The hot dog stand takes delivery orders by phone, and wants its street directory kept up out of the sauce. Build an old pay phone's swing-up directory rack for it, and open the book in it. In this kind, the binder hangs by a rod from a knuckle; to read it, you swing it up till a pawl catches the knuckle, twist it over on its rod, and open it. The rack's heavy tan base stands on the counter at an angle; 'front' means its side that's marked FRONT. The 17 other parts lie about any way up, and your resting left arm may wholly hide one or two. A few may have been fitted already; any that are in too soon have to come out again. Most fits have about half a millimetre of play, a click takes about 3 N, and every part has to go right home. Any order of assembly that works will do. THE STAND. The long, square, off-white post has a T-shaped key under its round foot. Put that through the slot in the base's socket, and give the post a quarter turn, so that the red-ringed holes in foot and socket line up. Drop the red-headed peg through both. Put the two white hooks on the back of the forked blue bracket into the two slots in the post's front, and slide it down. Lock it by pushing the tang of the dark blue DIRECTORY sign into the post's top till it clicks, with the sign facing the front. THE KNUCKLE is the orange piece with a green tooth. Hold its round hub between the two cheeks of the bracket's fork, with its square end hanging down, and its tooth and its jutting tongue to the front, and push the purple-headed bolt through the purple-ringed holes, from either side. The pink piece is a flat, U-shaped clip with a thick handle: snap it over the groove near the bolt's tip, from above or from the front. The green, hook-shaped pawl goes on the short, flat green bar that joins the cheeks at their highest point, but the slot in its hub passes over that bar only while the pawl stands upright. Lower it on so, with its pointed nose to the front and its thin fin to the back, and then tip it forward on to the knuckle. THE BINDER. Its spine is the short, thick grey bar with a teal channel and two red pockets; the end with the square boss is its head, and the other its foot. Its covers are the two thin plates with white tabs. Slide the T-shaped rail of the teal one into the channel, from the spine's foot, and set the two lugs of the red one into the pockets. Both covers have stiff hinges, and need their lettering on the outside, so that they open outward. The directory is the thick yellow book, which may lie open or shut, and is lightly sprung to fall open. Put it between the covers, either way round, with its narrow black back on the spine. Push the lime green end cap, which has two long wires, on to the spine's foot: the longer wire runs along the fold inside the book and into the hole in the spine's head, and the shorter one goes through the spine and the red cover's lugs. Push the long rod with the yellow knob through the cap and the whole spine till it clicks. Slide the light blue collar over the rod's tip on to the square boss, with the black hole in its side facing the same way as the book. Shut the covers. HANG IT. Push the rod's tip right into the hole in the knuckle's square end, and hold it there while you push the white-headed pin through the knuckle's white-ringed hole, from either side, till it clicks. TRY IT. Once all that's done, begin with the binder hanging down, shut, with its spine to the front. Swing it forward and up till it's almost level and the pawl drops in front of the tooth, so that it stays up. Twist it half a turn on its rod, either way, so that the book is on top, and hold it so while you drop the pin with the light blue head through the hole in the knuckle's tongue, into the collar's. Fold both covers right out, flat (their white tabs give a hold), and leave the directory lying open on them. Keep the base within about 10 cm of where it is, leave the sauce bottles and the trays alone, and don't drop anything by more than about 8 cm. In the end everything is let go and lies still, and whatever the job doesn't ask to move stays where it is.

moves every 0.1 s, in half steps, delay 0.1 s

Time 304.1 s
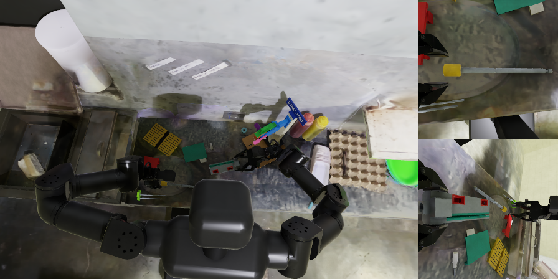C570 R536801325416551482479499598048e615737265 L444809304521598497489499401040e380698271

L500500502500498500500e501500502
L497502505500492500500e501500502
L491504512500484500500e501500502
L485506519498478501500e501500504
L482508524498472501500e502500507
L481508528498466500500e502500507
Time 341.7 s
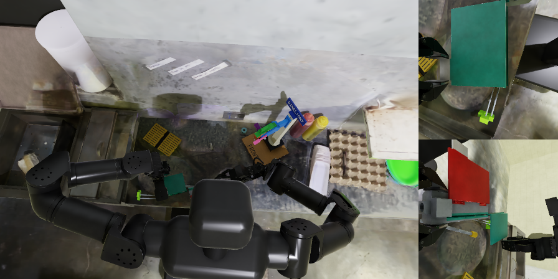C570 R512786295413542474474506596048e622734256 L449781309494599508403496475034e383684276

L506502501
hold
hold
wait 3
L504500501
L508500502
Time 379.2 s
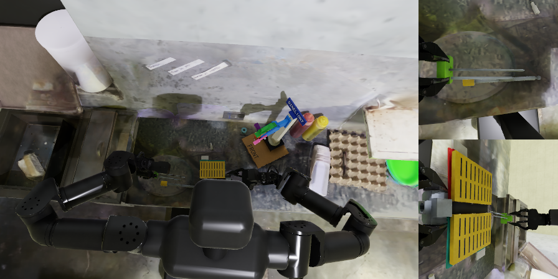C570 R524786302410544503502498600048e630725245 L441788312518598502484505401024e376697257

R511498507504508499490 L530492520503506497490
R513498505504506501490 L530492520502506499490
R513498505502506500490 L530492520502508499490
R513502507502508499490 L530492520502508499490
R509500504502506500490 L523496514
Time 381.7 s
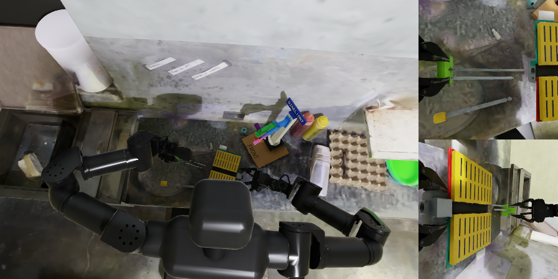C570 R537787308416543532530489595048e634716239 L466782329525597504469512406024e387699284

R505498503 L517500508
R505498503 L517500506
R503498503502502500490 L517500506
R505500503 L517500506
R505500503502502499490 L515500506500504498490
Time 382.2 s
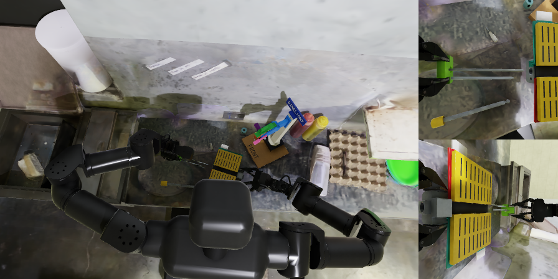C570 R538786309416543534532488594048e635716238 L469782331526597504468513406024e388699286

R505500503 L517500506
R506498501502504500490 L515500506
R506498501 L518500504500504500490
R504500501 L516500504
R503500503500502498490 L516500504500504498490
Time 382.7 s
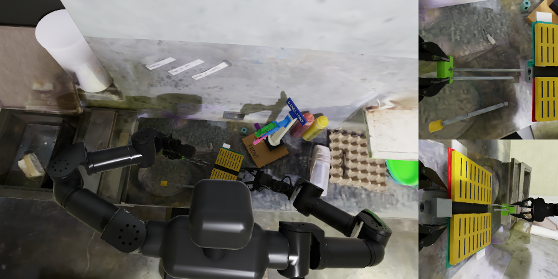C570 R539787309417542536534487593048e635715238 L471781333527596504466513407024e389699288

R503500503 L515500506
L514500503
L511502498
L509502498
L509502498
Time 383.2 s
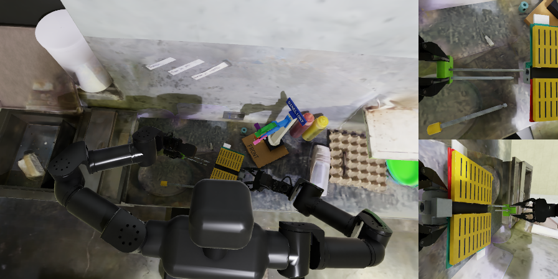C570 R540787310418543537535487593048e635715238 L472781334527596504466514407024e390699289

L509502498
L509502498
L504502499
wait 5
L510502494
L517504488500500502490
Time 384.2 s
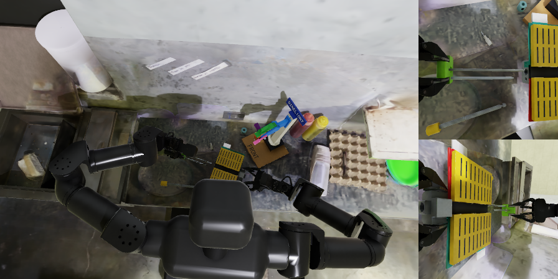C570 R540787310418543537535486593048e635715238 L473781333527596504465514407024e391699289

L520504484
L514502491498500501490
L512500495
L514500495
L515500495
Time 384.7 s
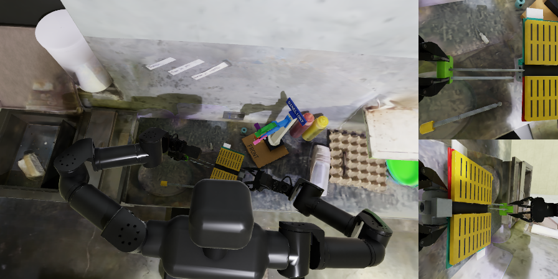C570 R540787310418543537535486593048e635715238 L477782331526597503465512407024e393700292

L516500494
L512500495
L505500495
hold
hold
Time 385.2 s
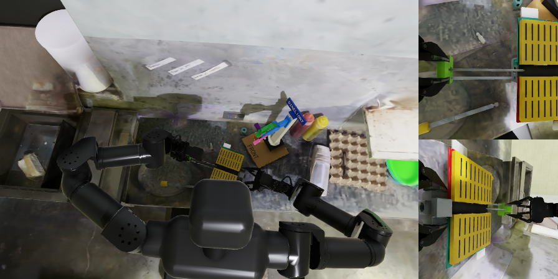C570 R540787310418543537535486593048e635715238 L479783330526597503465512407024e395700294

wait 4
L504500499
L507500498
L509500498
L509500498
L513500497
L515500495
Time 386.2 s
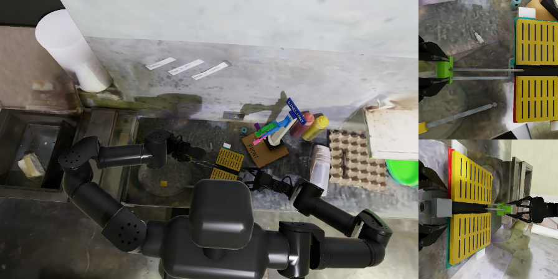C570 R540787310418543537535486593048e635715238 L481783330526597503466512407024e396701295

L514500495
L512498495
L514498495
L514500495
L507500498
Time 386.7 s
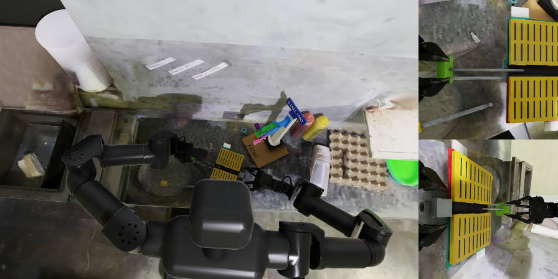C570 R540787310418543537535486593048e635715238 L484783329526597503466512407024e398701297

hold
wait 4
L507500498
L511498497
L523500491
L534500488
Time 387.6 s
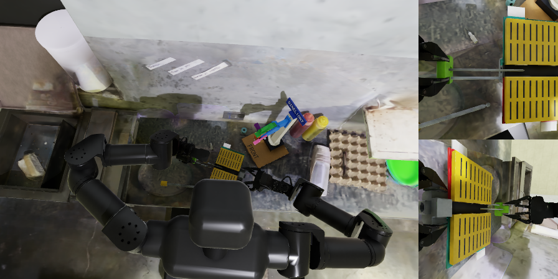C570 R540787310418543537535486593048e635715238 L486782328526597503466512407024e400702299

L539500485
L536500486
L536500486
L538500487
L536500486
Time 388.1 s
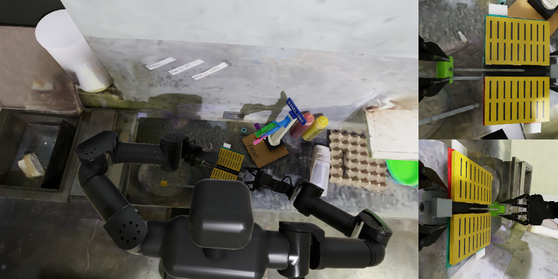C570 R540787310418543537535486593048e635715238 L495783325526597503466512407024e406704304

L529500489
L525500492
L514500495
L512500495
L514500495
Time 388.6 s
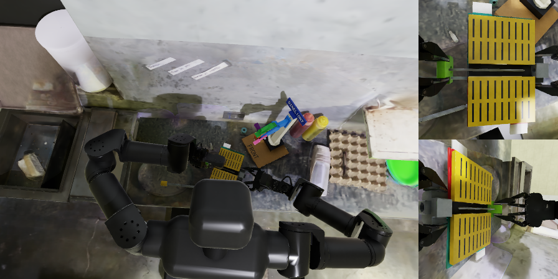C570 R540786310418543537535486593048e635715238 L500783323526597503465512407024e412707307

L516500494
L516500494
L518498492
L511498497
L507500498
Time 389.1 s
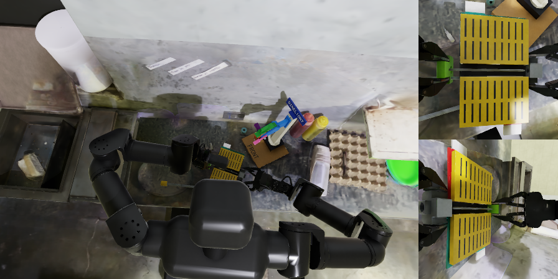C570 R540786310418543537535486593048e635715238 L503783321526597503466512407024e414708308

hold
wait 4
L504500499
L509500496
L511500497
L511498497
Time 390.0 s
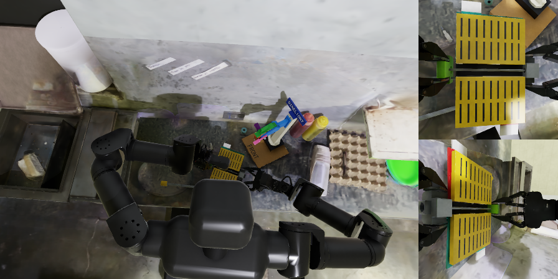C570 R540786310418543537535486593048e635715238 L505783321526597503465512407024e416709309

L511498497
L514500495
L509500496
hold
hold
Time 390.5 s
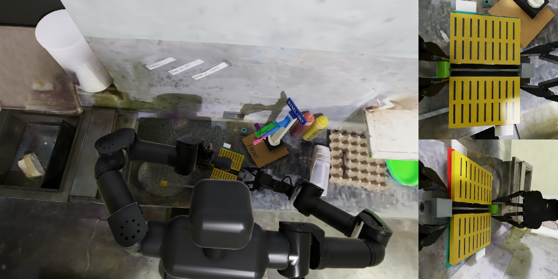C570 R540787310418543537535486593048e635715238 L507783320526597503466512407024e418710310

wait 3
L502498499502500499514
L502498499502500499514
L500500500500502500512
L495504505
L494502507
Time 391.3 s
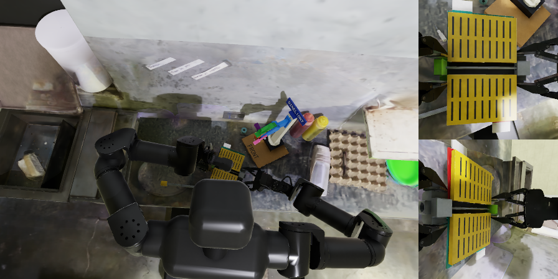C570 R540787310418543537535486593048e635715238 L508782319527596503465512407036e418710310

L497500503
hold
hold
hold
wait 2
L489504503495500486540
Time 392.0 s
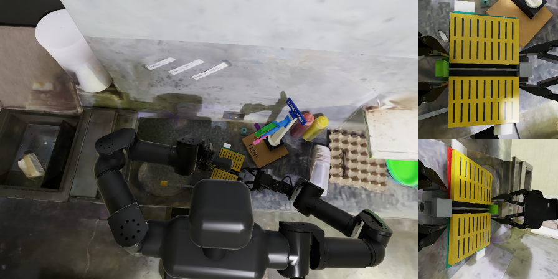C570 R540787310418543537535486593048e635715238 L508783320526596503465513407036e417710309

L480506507491502471540
L471514509487500468540
L480520506485500468540
L491524502483502467530
L493526502485502470517
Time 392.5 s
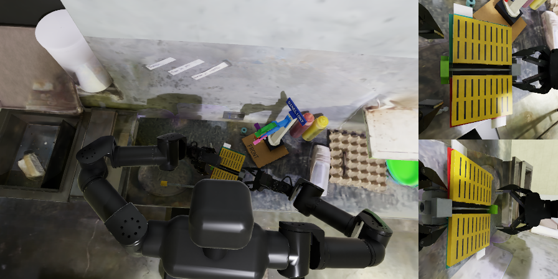C570 R540787310418543537535486593048e635715238 L508783320552585493464514408096e403711299

L498526501485500470505
L498524501485500468500
L498524501485500468500
L498524501485502468500
L500526502483502467500
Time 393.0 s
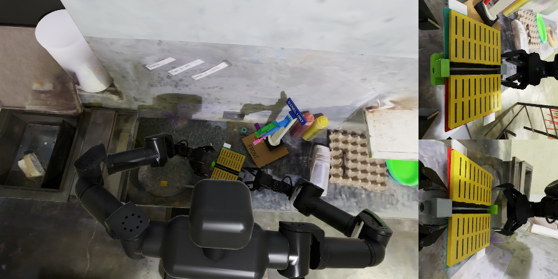C570 R540787310418543537535486593048e635715238 L510787320575564481464515408107e399719292

L508524500483502467500
L515522495485502468500
L518522494486504466500
L531524491490502481500
L540526489
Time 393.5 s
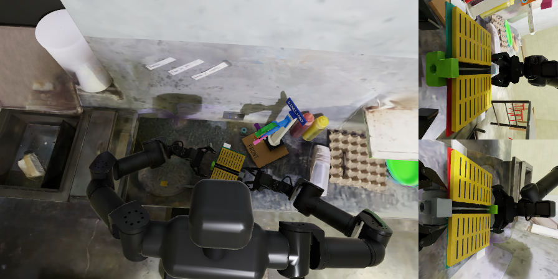C570 R540787310418543537535486593048e635715238 L514791319589536472465514407107e405730291

L529510489
L523506489
L525506490
L523502489
L511490490
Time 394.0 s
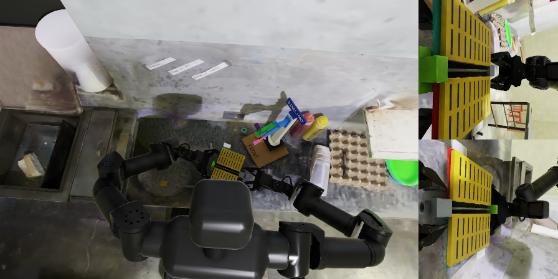C570 R540787310418543537535486593048e635715238 L521793317589535472465513407107e410733292

L504480493
L499472496
L491474502
R504504501 L493480504
R506506499 L495488505
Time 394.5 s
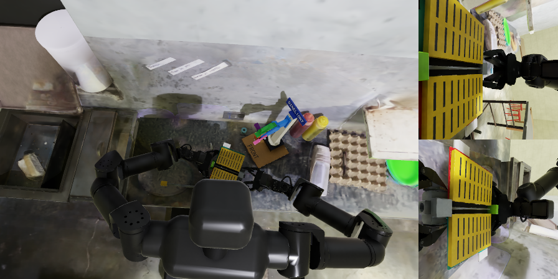C570 R539786310417542537535486593048e635715238 L523789315589536471465512407107e408732292

R506506499 L495494505
R504506499 L495494505
R504504499 L495494505
R502502500 L497496505
R502502500 L499496504
